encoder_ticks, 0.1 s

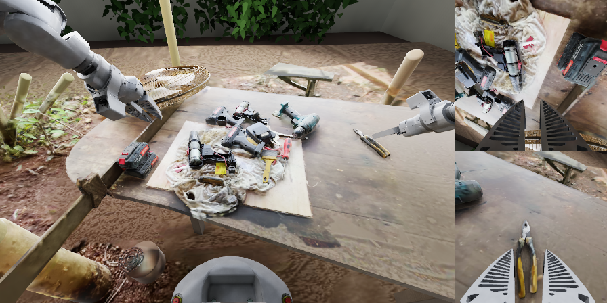R joints 67 -69 -152 -60 86 -20 28, 633 -623 73, 58 2 -82, 21 -97 12, 57. L joints -91 69 146 -102 30 -43 -31, 578 275 194, 42 -25 -87, -6 95 -30, 29. Base. Head 0 45. Camera 48 24 559, 71 0 -71, 0 -100 0
2812,1260,321,1365,3024,1817,2363,57,1012,2835,3705,886,2387,1558,1697,29,0,0,2048,2048,2563

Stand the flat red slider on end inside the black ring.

2812,1260,321,1365,3024,1816,2363,59,1011,2833,3709,884,2387,1560,1698,31,0,0,2048,2048,2562
